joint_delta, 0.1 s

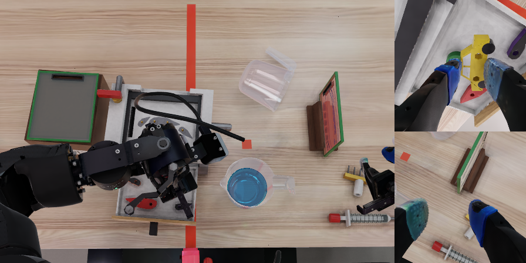R joints 2 115 -67 115 78 6 25, 209 -289 217, 65 29 -71, 41 -91 0, 34. L joints -47 -22 82 100 -48 10 87, 197 31 110, 0 0 -100, -91 -42 0, 20. Camera 44 -13 896, 29 0 -96, -1 -100 0

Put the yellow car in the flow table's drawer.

R500500500500500500500501 L504499502500504500493490
